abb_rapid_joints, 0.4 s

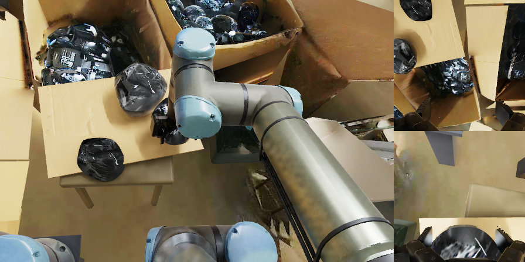R joints 88 -106 134 -111 -92 -10, 296 -103 317, -14 -3 -99, -17 99 0, 86. L joints 72 -126 112 -104 -83 -14, 377 267 621, 47 -2 -88, 3 100 -1, 87. Camera -26 11 1000, 44 -21 -87, -8 -98 20
T_ROB_R: MoveAbsJ [88.5,-105.7,133.8,-110.6,-92.2,-10.5], vmax, fine, tool0;
T_ROB_R: g_MoveTo 86.0;
T_ROB_L: MoveAbsJ [71.6,-126.0,111.6,-103.5,-83.2,-14.5], vmax, fine, tool0;
T_ROB_L: g_MoveTo 87.1;

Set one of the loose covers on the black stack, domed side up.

T_ROB_R: MoveAbsJ [90.4,-104.5,129.6,-107.5,-91.9,-7.7], vmax, fine, tool0;
T_ROB_R: g_MoveTo 76.1;
